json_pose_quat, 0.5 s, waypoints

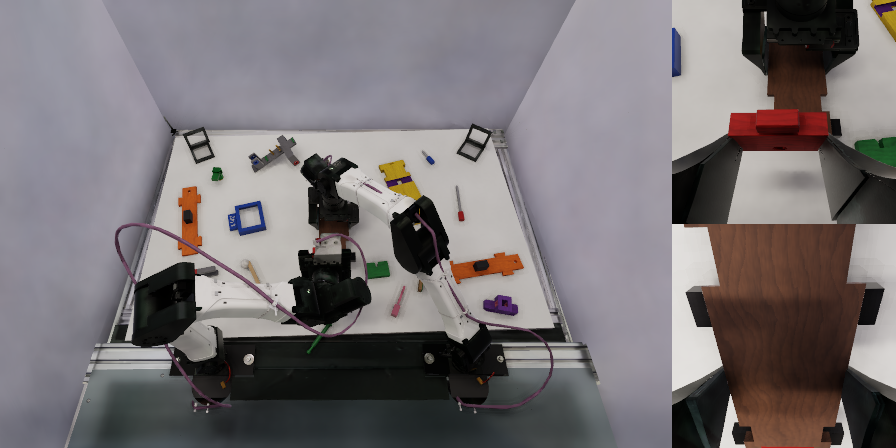R 367 11 39, 26 1 -97, 3 -100 0, 84. L 218 29 137, 97 2 -26, 2 -100 0, 63. Camera -184 -1 961, 51 1 -86, 0 -100 -1
{"right": {"position": [0.367, 0.011, 0.039], "rotation": [0.004, -0.992, -0.012, -0.129], "gripper": 0.084}, "left": {"position": [0.218, 0.029, 0.137], "rotation": [0.006, -0.793, -0.011, -0.610], "gripper": 0.063}}

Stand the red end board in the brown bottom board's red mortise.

{"right": {"position": [0.366, 0.011, 0.025], "rotation": [0.001, -0.992, -0.012, -0.127], "gripper": 0.043}, "left": {"position": [0.218, 0.029, 0.136], "gripper": 0.023}}
